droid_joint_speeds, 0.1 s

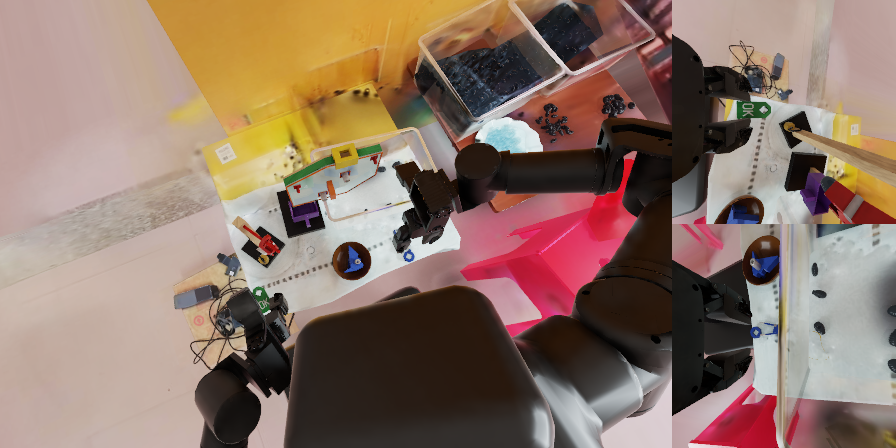R joints 125 -110 -93 -119 -151 28 -70, 220 -242 68, -21 2 -98, -17 -99 1, 47. L joints 29 31 -13 -142 68 50 63, 256 173 64, 51 3 -86, 7 -100 1, 33. Camera 158 26 900, 24 -13 -96, -45 -89 1

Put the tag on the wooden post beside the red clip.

[-0.10, 0.43, -0.08, -0.28, -0.18, 0.18, -0.05, 0.42, 0.40, 0.22, -0.26, -0.11, -0.95, -0.67, -0.52, 1.00]
